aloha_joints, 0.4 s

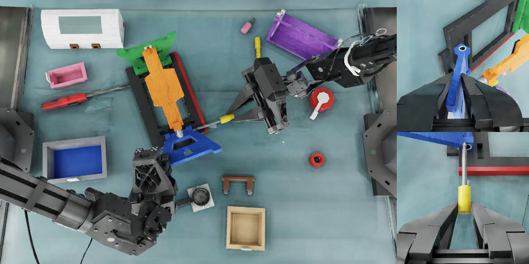R joints -33 17 48 -74 -45 29, 87 -79 33, -30 78 -55, 93 36 0, 13. L joints -26 25 14 45 76 123, -27 74 70, 74 -7 -67, 67 21 71, 7. Camera -155 2 783, 26 0 -97, 1 -100 0
[-0.450, 0.433, 0.239, 0.789, 1.320, 2.148, 0.11, -0.575, 0.300, 0.836, -1.285, -0.785, 0.498, 0.20]

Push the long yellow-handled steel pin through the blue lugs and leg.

[-0.454, 0.431, 0.240, 0.783, 1.321, 2.144, 0.00, -0.562, 0.308, 0.813, -1.281, -0.776, 0.514, 0.00]
